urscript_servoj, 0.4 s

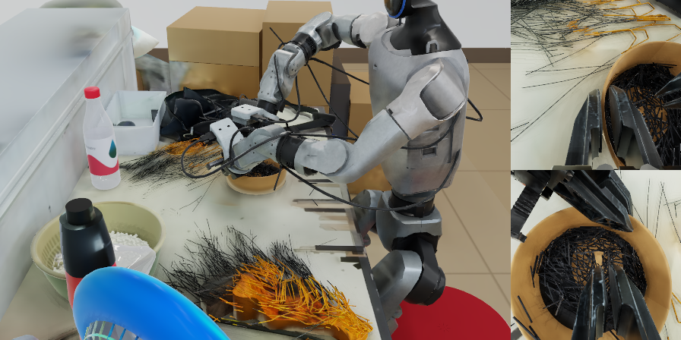R joints -50 -71 64 -14 73 33 3, 284 -137 51, 39 41 -82, 70 -71 -2, 4. L joints -57 9 -45 31 -30 39 -26, 334 -114 40, 24 -75 -62, -90 -41 15, 6. Camera 367 914 612, -8 -87 -49, -100 9 0
servoj([-0.8657, -1.2426, 1.1126, -0.2384, 1.2800, 0.5809, 0.0503]) # right
rq_move(243) # right
servoj([-1.0018, 0.1573, -0.7828, 0.5420, -0.5225, 0.6851, -0.4599]) # left
rq_move(236) # left

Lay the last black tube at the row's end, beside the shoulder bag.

servoj([-0.8663, -1.2010, 1.1218, -0.1846, 1.2416, 0.5598, 0.0531]) # right
rq_move(246) # right
rq_move(242) # left
